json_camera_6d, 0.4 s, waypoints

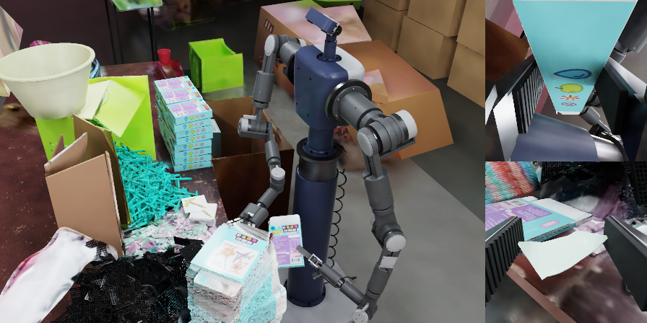R -41 302 1837, -55 58 -60, -83 -31 46, 59. L 232 355 1963, -72 -56 41, -21 -39 -90, 35. Camera 1329, 0 -83 -56
{"right": {"position": [-0.041, 0.302, 1.837], "rotation": [-0.083, -0.754, -0.652, -0.834, -0.305, 0.460], "gripper": 0.059}, "left": {"position": [0.232, 0.355, 1.963], "rotation": [-0.661, 0.733, -0.163, -0.208, -0.387, -0.898], "gripper": 0.035}}

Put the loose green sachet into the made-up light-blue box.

{"right": {"position": [-0.015, 0.254, 1.863], "rotation": [-0.280, -0.725, -0.629, -0.848, -0.121, 0.517], "gripper": 0.053}, "left": {"position": [0.230, 0.357, 1.962], "rotation": [-0.659, 0.734, -0.167, -0.203, -0.387, -0.900], "gripper": 0.032}}
